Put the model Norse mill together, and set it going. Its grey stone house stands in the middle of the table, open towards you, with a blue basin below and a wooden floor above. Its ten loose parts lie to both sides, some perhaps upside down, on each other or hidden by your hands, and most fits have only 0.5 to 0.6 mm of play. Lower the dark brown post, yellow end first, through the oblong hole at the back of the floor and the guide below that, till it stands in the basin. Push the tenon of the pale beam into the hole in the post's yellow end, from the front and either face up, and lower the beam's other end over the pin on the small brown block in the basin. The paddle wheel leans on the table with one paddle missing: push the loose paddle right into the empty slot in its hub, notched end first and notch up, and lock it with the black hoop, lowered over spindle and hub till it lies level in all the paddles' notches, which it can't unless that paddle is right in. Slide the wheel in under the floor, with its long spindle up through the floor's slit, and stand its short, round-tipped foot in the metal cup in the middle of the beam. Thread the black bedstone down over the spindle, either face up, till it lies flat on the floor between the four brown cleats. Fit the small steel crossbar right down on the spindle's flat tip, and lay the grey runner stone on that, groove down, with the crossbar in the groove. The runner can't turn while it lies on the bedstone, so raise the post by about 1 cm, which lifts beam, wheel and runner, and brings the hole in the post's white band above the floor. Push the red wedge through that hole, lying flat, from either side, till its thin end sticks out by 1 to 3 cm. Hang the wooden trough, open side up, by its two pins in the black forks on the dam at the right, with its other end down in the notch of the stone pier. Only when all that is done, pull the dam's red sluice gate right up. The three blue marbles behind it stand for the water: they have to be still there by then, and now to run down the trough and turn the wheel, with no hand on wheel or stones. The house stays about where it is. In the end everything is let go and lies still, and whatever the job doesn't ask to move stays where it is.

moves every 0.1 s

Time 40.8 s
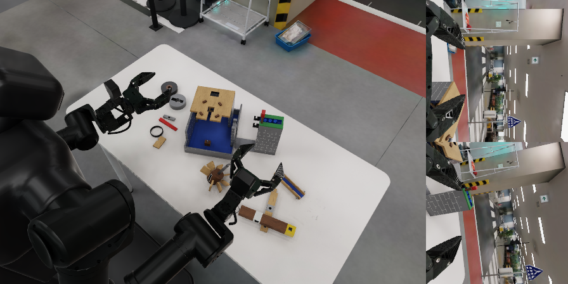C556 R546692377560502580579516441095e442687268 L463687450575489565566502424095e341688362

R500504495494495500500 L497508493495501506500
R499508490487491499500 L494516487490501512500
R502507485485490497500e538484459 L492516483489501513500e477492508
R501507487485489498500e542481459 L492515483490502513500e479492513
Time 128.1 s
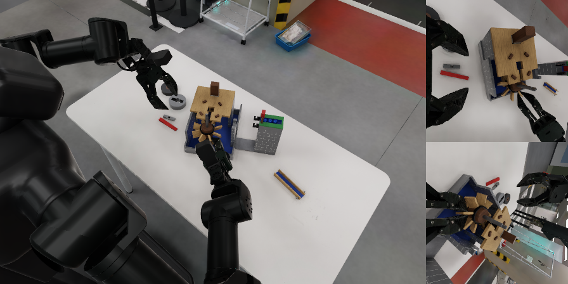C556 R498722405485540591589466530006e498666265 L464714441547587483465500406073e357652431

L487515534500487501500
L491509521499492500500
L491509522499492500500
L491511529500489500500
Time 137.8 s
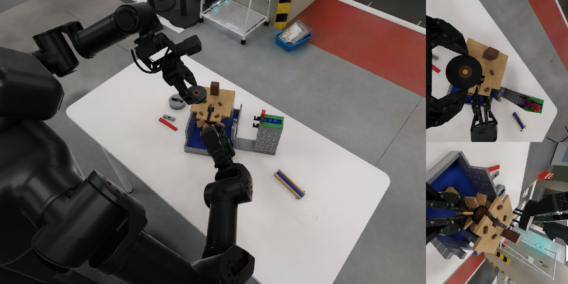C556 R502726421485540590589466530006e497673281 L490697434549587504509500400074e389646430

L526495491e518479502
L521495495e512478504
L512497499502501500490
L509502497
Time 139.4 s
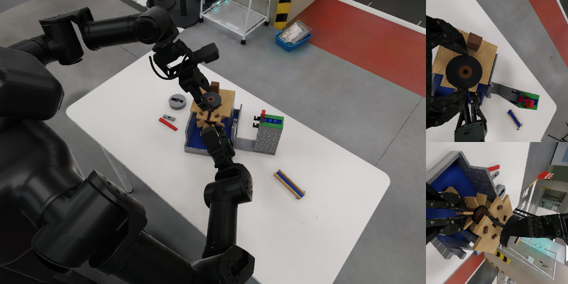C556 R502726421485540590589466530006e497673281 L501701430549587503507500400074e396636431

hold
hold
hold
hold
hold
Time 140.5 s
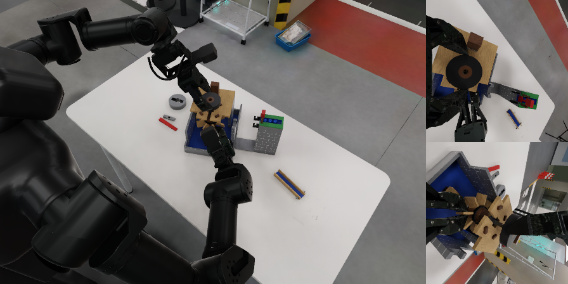C556 R502726421485540590589466530006e497673281 L501702430550586502506499400074e394636431

L500503500
L500503500
L499503500
L499502500
L500502500e499495502
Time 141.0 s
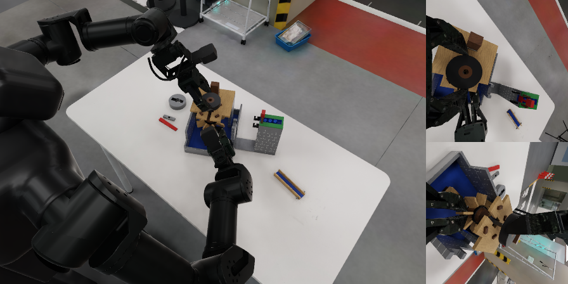C556 R502726421485540590589466530006e497673281 L501702430551586502506498400074e394637431

L500502500e499495502
L499502502
hold
hold
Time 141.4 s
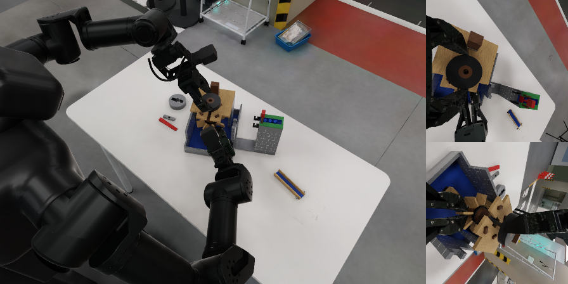C556 R502726421485540590589466530006e497673281 L501703430550586502506499400074e394636432

hold
L500502499
L500502499
L500503500
L501503500
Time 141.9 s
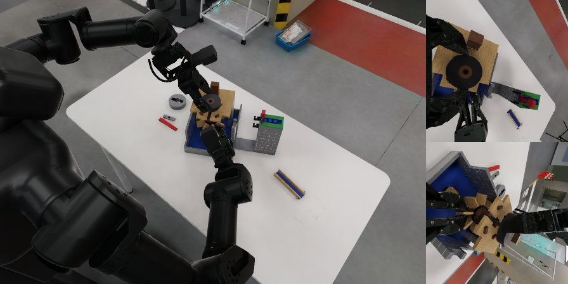C556 R502726421485540590589466530006e497673281 L501704430550586502506499400074e394636432

L501503500
L500504500
L500505499
L500505499
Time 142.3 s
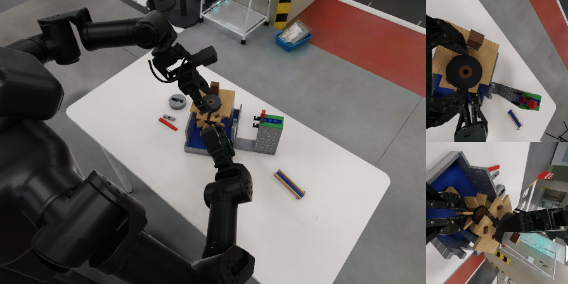C556 R502726421485540590589466530006e497673281 L501705430550586502506499400074e394636431

L500506500
L500507500
L500506500
L500504500
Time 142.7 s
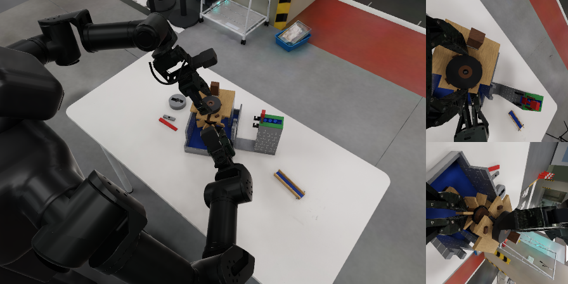C556 R502726421485540591589466530006e497673281 L501707430550586502506499400074e394637431

hold
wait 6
R500500500500500500514
R500500500500500500510
R500500500500500500508
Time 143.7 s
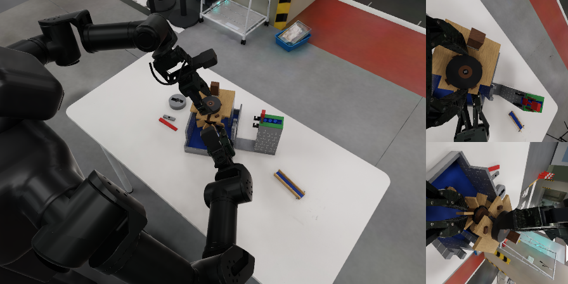C556 R502726421485540591589466530014e497673281 L501707431550586502507499400074e394637431

hold
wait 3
L501501499
L501502499
L500502499
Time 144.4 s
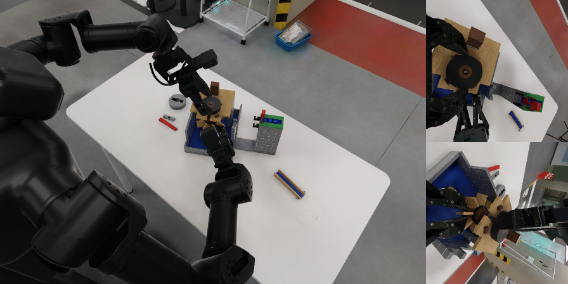C556 R502726421485540591589466530015e497673281 L501707430550586502506499400074e394637431

hold
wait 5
L500501500
L500502500
L499502500
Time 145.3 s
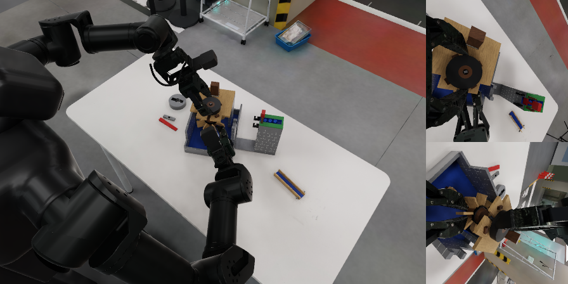C556 R502726421485540591589466530015e497673281 L501708430550586502506499400074e394638431

L500502500
hold
hold
L500501500
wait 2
L500501500
hold
L500501500
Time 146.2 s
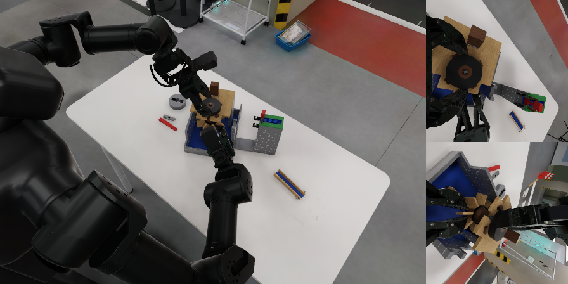C556 R502726421485540591589466530015e497673281 L501709430550586502506499400074e394638431

L500501500
L500502500
L500503500
L500503500
hold
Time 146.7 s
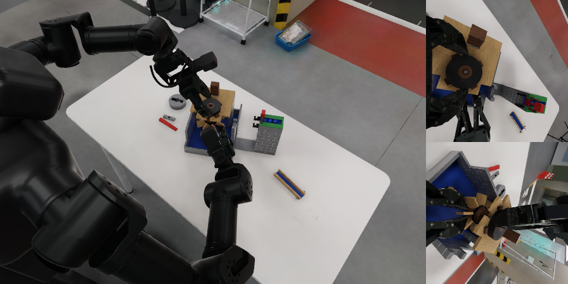C556 R502726421485540591589466530015e497673281 L501710430550586502506499400074e394638431

hold
hold
hold
L501500500501500500514
L501500500501500500511
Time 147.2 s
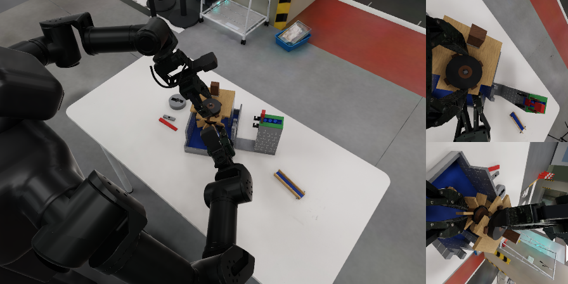C556 R502726421485540591589466530015e497673281 L501710430550586503507499400074e394638431

L500500500500500500509
hold
hold
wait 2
L497486500
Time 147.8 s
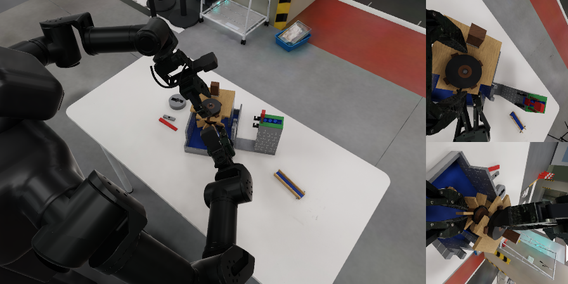C556 R502726421485540591589466530015e497673281 L501709430550587502506499400084e394638431

L494473500
L491467504500502499500
L486471506500503500500
L477486510501505501483
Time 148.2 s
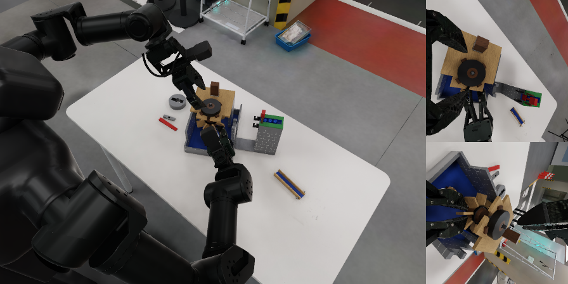C556 R502726421485540591589466530015e497673281 L496699431549587500503499400082e389634434

L472497512501508501483
L467506514501508502487
L468510513501508502484
L470514512501508501488
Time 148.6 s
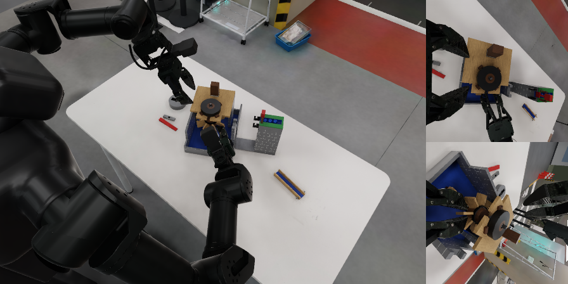C556 R502726421485540591589466530015e497673281 L483702437548588495491500400063e378631438

L470515511501507502491
L470517510500507502485
L472518511500508502487
L470521512501507502491
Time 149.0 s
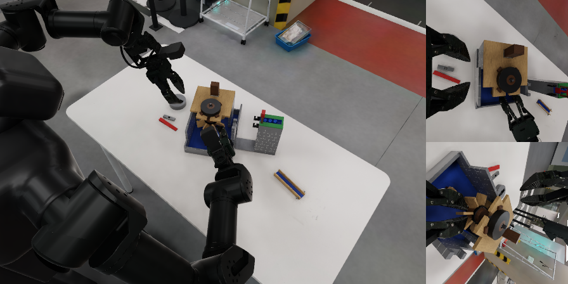C556 R502726421485540591589466530015e497673281 L472709442545589491480500402047e368630439

L472521510501507502486
L471523509500507502488
L472523509500507502492
L473525509500506502488
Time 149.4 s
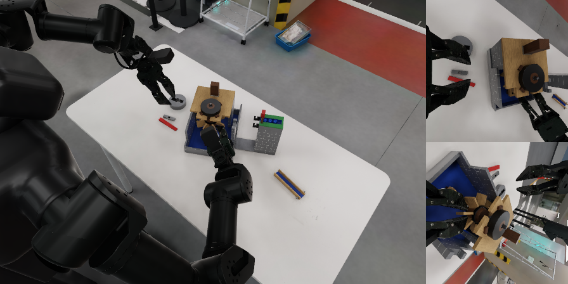C556 R502726421485540591589466530015e497673281 L461717446542590487470501405034e359630439

L475526507500505502490
L477525507500504502493
L484518505500503502500
L490516503500502501493
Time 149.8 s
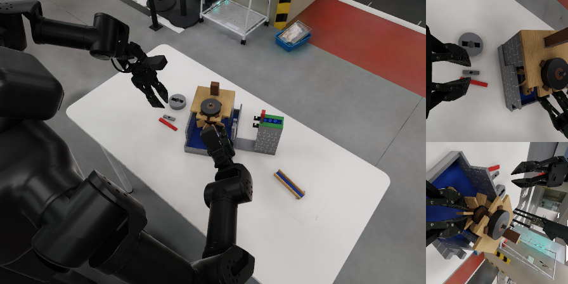C556 R502726421485540591589466530015e497673281 L454726449540590485464501407025e356632439

L494515502500502500494
L492516501499502501495
L494512501
L496510501
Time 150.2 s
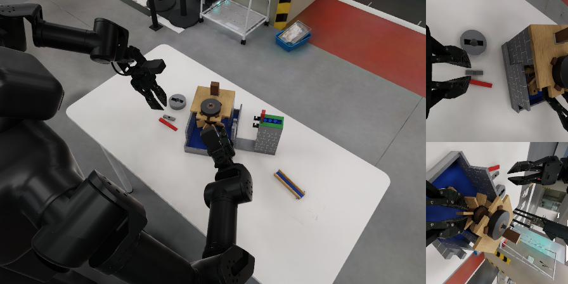C556 R502726421485540591589466530015e497673281 L452731450539591484462500407020e355633438

L497508499500501501500
L497508499
L499508499
L498509500500501500500
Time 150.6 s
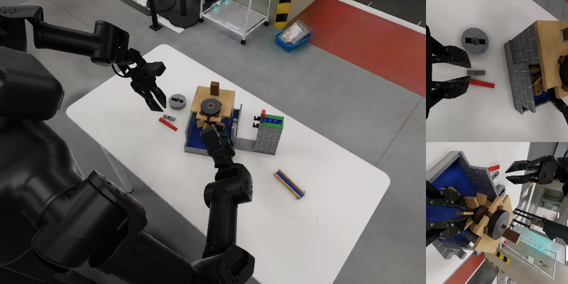C556 R502726421485540591589466530015e497673281 L451733450539591484461500408020e355634438

L498506499
L498503499
hold
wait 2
L502507498
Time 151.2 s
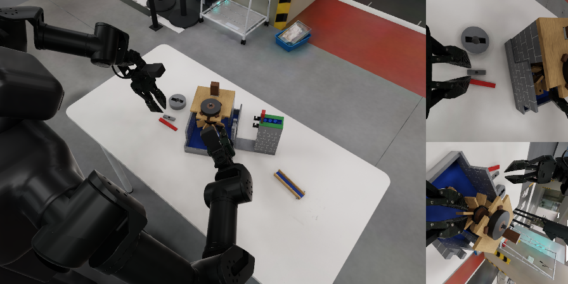C556 R502726421485540591589466530015e497673281 L451735450539591484461500408020e356635438

L504512497
L504511496
L504508498
L504507499
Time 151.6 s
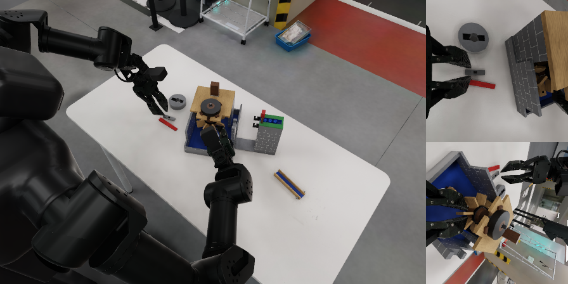C556 R502726421485540591589466530015e497673281 L452739449539591484461500408020e358637438

L504508498
L503508498
L503505498
L502506498
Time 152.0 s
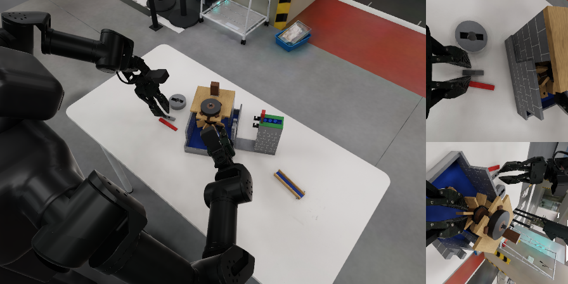C556 R502726421485540591589466530015e497673281 L453741449539591484461500408020e359638437

L502507497
L501506497499501501481
L499505496499501501481
L499503498500500501487
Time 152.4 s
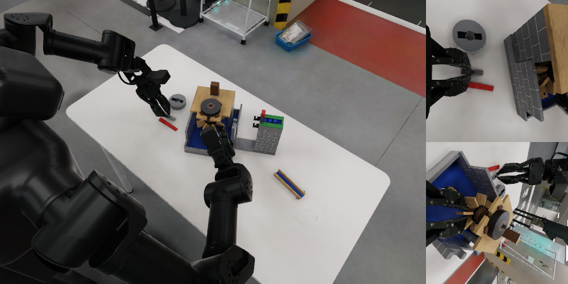C556 R502726421485540591589466530015e497673281 L454742449539591483460500408014e360639437

L499503497500500501487
L498503497500500501487
L498503498
L498503498
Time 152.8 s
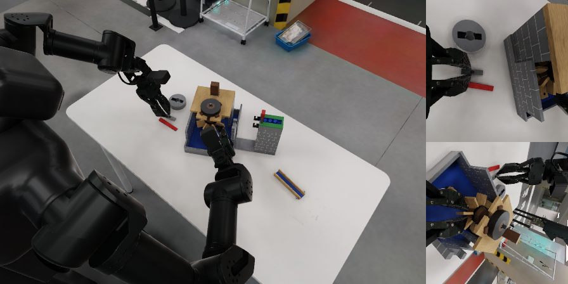C556 R502726421485540591589466530015e497673281 L454742449539591484460500408014e360638437

L498503498
L498503498
L498503498
L498503498
L498503498
L498503498
L499489499
L500474500
L508456501500494497490
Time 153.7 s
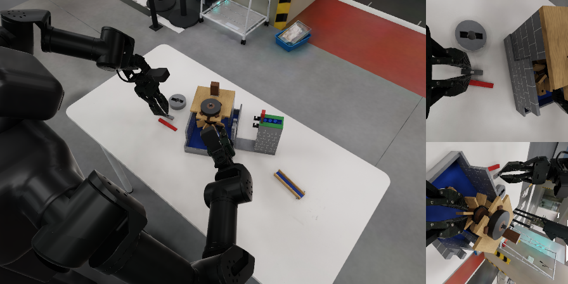C556 R502726421485540591589466530015e497673281 L453736448537591483462499407014e359636438

L513445501501487495490
L516442498501485496490
L519442497501484496490
L526446494501485495490
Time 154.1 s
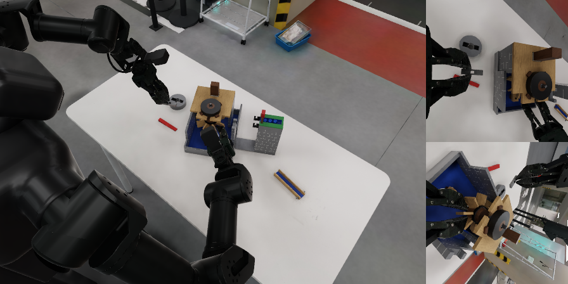C556 R502726421485540591589466530015e497673281 L458716446544590494485500401014e358631439

L530452492501487496490e517504501
L538459486500489497490e531508500
L544464482499489497490
L540472485500491498490
